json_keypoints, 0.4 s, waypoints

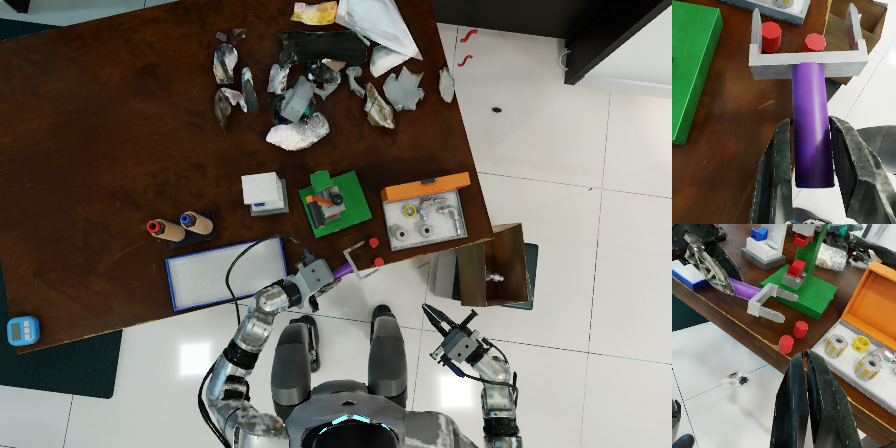R 192 -173 141, 72 66 -19, 69 -70 19, 0. L 266 7 66, 30 -78 -55, -89 -43 13, 20. Camera 261 5 1189, 10 -1 -99, -5 -100 0
{"right": {"points": [104.9, -252.3, 163.7, 185.0, -165.9, 138.9, 198.8, -179.9, 142.7]}, "left": {"points": [230.1, 101.2, 131.6, 247.8, -1.5, 68.8, 283.4, 15.6, 63.5]}}

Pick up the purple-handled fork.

{"right": {"points": [104.7, -252.2, 163.6, 184.9, -165.9, 138.8, 198.7, -179.9, 142.5]}, "left": {"points": [206.9, 64.0, 118.0, 225.6, -50.1, 84.3, 241.0, -42.7, 73.9]}}
